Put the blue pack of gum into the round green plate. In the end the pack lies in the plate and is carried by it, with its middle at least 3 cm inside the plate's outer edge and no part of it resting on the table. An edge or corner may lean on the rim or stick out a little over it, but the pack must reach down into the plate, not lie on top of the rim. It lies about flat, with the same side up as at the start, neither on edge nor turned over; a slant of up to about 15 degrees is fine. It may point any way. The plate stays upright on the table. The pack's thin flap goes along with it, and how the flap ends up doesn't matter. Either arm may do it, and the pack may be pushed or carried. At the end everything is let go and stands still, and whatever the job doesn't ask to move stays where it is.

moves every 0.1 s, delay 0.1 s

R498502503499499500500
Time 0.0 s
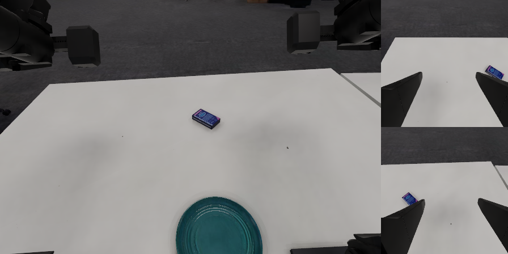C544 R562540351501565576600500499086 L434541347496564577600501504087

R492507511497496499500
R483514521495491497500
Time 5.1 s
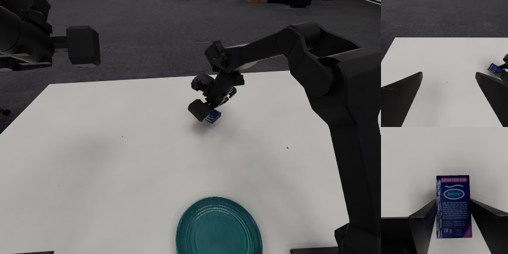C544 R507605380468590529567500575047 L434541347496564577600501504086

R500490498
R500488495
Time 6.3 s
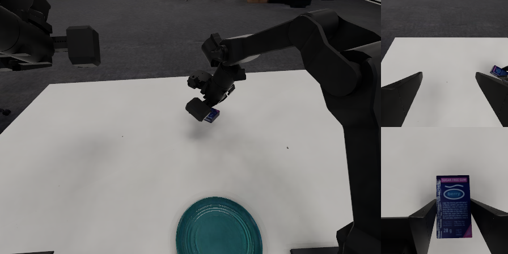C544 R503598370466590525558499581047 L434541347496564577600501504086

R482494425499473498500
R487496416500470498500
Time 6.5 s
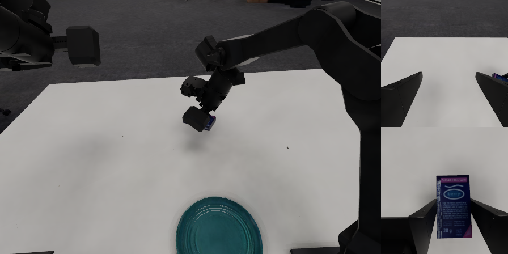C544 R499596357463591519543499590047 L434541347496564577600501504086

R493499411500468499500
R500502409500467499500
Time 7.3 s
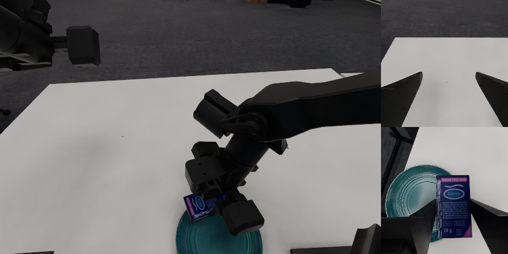C544 R504599292461591485463500593047 L434541347496564577600501504086

R510506477499491501500
R503502491500496501500
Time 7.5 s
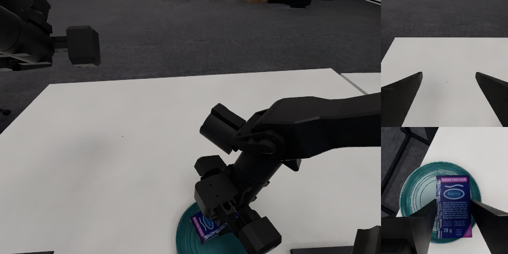C544 R507600286461590481455499589047 L434541347496564577600501504086

R500500498
hold
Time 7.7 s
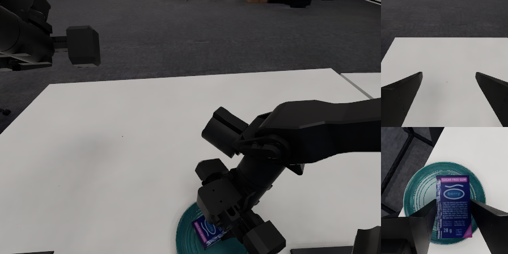C544 R507600284461590480453499588047 L434541347496564577600501504086

hold
hold
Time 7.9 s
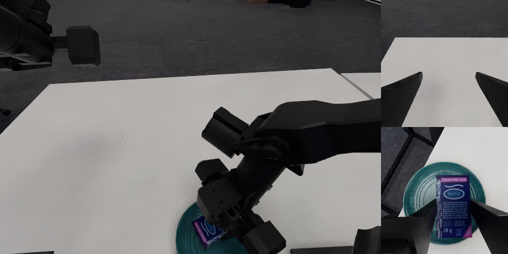C544 R507600284461590480453499588047 L434541347496564577600501504086

R500505496
R501510493
R500509494
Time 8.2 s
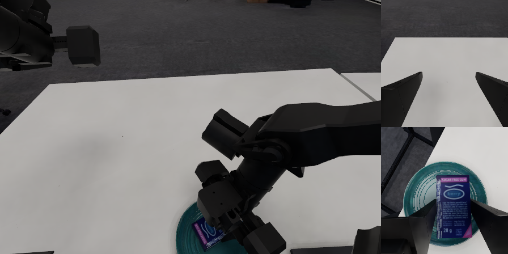C544 R508602283461590480453499588047 L434541347496564577600501504086

R500510497499500499500
R500512498
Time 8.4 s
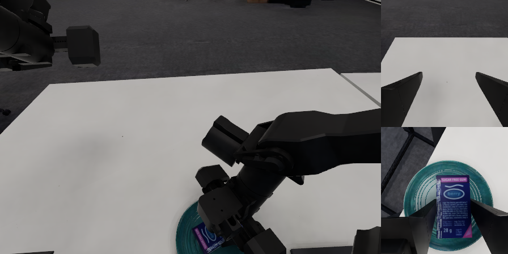C544 R508603282461590480453499588047 L434541347496564577600501504086

R500510498
R500509499
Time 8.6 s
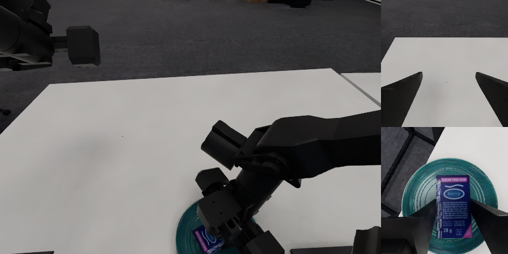C544 R508606282462590479452500588047 L434541347496564577600501504086

R500511499
R500510499
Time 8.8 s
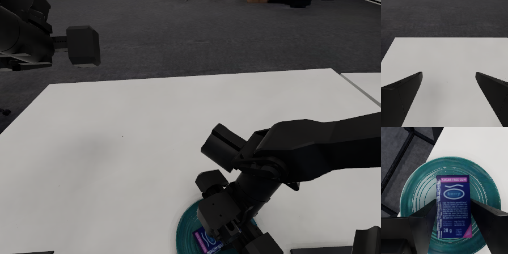C544 R508608282462590479452500588047 L434541347496564577600501504086

R500507500
R500503500500500500517
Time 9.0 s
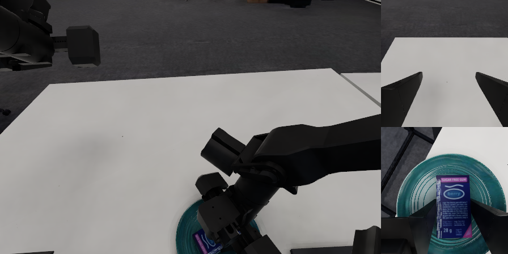C544 R508609282462590479452500588047 L434541347496564577600501504086

R500502500500500500517
R500501500500500500511
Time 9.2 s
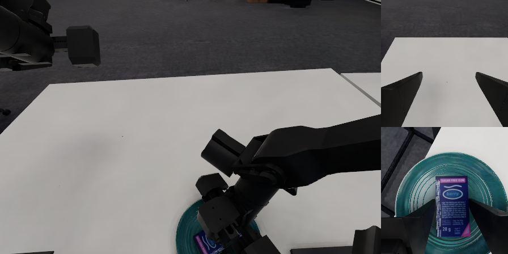C544 R508610282462590479452500588066 L434541347496564577600501504086

hold
R501495500500500500507
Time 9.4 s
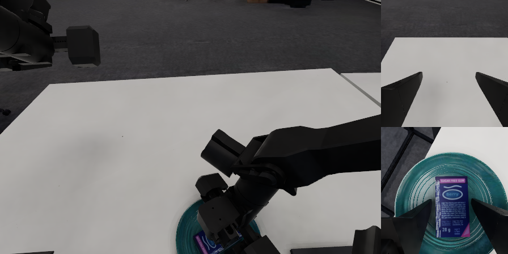C544 R508610282461590480452500588064 L434541347496564577600501504086

R501489500500500500507
R500487500
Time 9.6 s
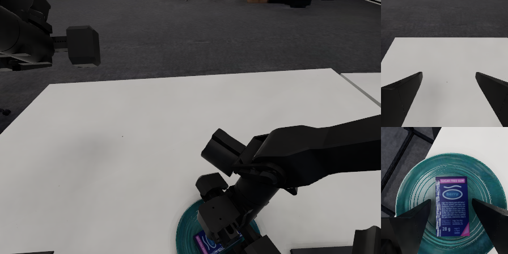C544 R508609282462590480453500588069 L434541347496564577600501504086

R501488499500500500507
R500486499500500500507
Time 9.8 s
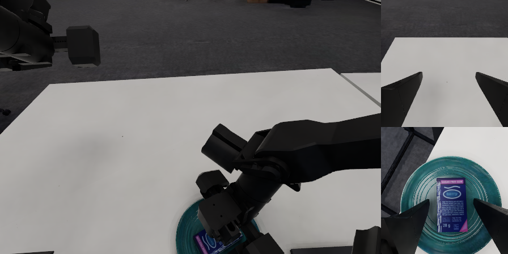C544 R508606282462590480453500588073 L434541347496564577600501504086

R501487500500500500505
R501487500500500500506
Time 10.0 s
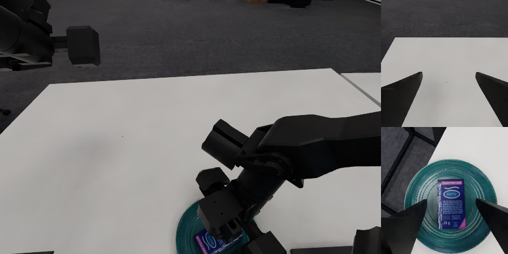C544 R508604282462590480453500588080 L434541347496564577600501504086

R502487499500500500506
R502488499
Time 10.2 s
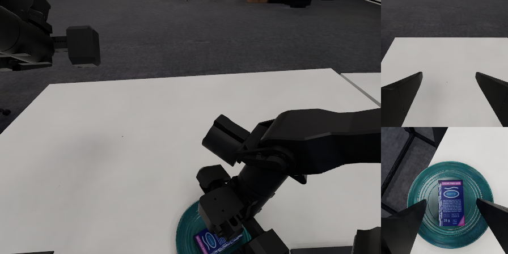C544 R508601282462590480453500588084 L434541347496564577600501504086

R503488499
R504486499
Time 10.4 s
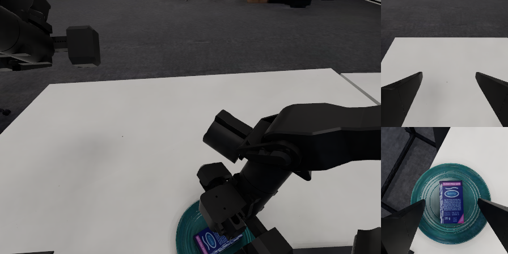C544 R509598281462590480453500588086 L434541347496564577600501504086

R503488499
R501494499
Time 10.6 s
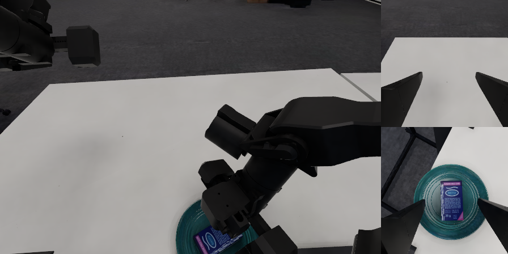C544 R509596281462590480453500588086 L434541347496564577600501504086

hold
hold
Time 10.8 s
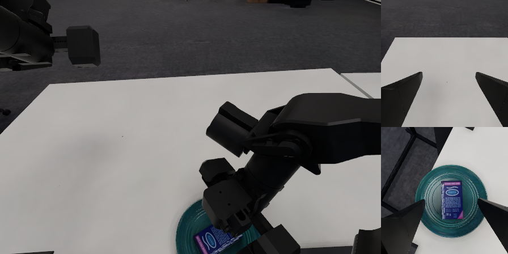C544 R510595281462590480453500588086 L434541347496564577600501504086

hold
hold
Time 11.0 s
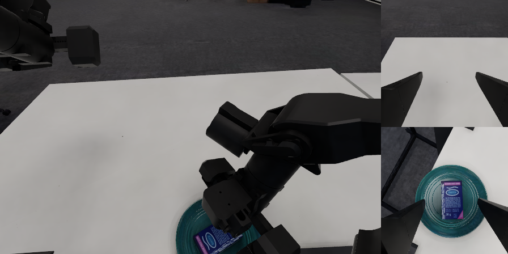C544 R510595281462590480453500588086 L434541347496564577600501504086

hold
hold
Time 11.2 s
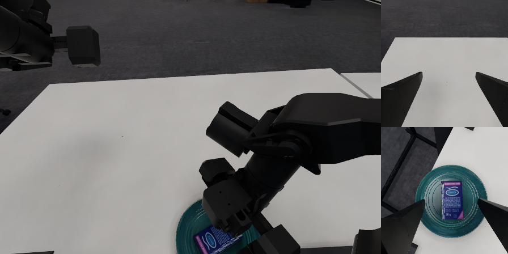C544 R510595281462590480453500588086 L434541347496564577600501504086

hold
hold
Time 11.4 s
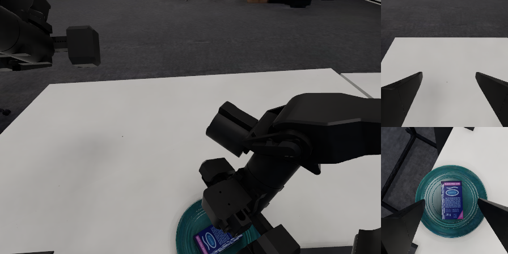C544 R510595281462590480453500588086 L434541347496564577600501504086

hold
hold
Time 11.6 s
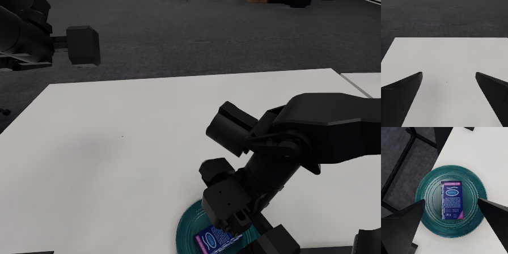C544 R510595281462590480453500588086 L434541347496564577600501504086

hold
hold
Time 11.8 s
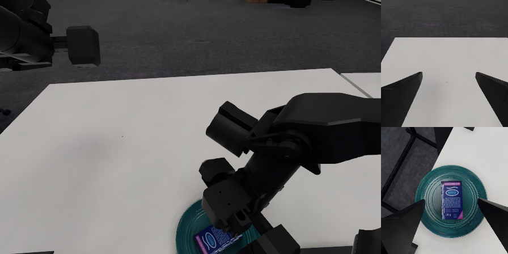C544 R510595281462590480453500588086 L434541347496564577600501504086

hold
hold
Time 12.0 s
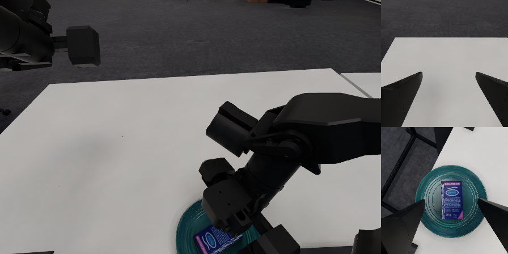C544 R510595281462590480453500588086 L434541347496564577600501504086

done
